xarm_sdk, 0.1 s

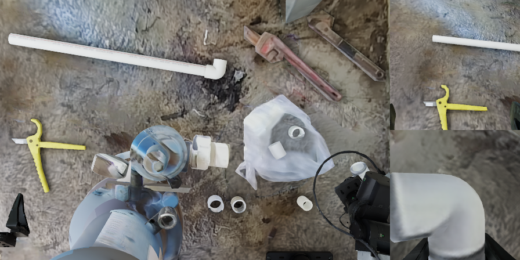R 262 -330 121, 17 -31 -94, -80 -60 6, 41. L 273 511 306, 84 0 -55, 1 -100 2, 98. Camera 497 129 1060, -10 -4 -99, 2 -100 4
right.set_servo_cartesian([261.7, -329.8, 121.1, 176.3, -20.4, -51.5])
right.set_gripper_position(358)
left.set_servo_cartesian([272.7, 511.1, 306.3, 177.4, -56.8, 2.8])
left.set_gripper_position(850)

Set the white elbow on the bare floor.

right.set_servo_cartesian([241.1, -336.8, 72.9, 174.4, -17.8, -49.4])
right.set_gripper_position(305)
left.set_servo_cartesian([272.6, 511.2, 306.4, 177.5, -56.9, 2.8])
